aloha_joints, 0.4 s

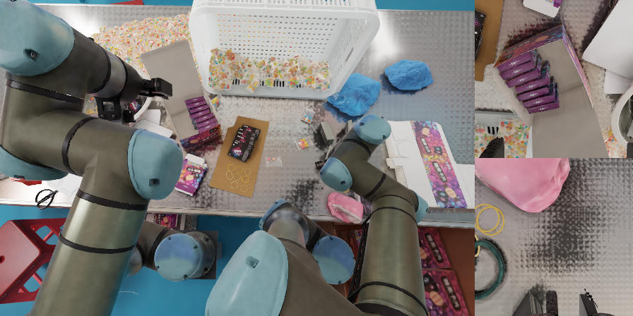R joints 50 -111 145 -125 -90 -50, 295 -276 84, 0 0 -100, -20 98 0, 19. L joints 74 -126 112 -103 -83 -15, 372 269 417, 46 1 -89, -2 100 0, 88. Camera 34 38 852, 37 2 -93, 1 -100 -2
[1.283, -2.202, 1.951, -1.793, -1.445, -0.260, 1.00, 0.881, -1.940, 2.530, -2.178, -1.579, -0.878, 0.21]

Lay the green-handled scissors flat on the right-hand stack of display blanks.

[1.283, -2.202, 1.951, -1.793, -1.445, -0.260, 1.00, 0.711, -1.805, 2.514, -2.296, -1.578, -0.975, 0.22]
